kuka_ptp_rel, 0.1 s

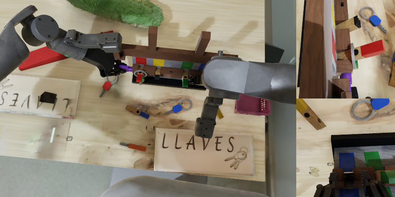R joints 102 23 -121 -106 -20 -4 57, 406 -56 116, 30 3 -95, -7 100 1, 35. L joints -60 62 81 -86 -39 7 -57, 416 178 93, 4 -71 -70, -100 -7 1, 10. Camera 130 53 841, 27 5 -96, 17 -99 0

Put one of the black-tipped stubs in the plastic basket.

R: PTP_REL {A1 -0.05, A2 -0.12, A3 -0.07, A4 -0.19, A5 -0.15, A6 0.90, A7 0.22}
R: GRIP(3.9)
L: GRIP(1.0)
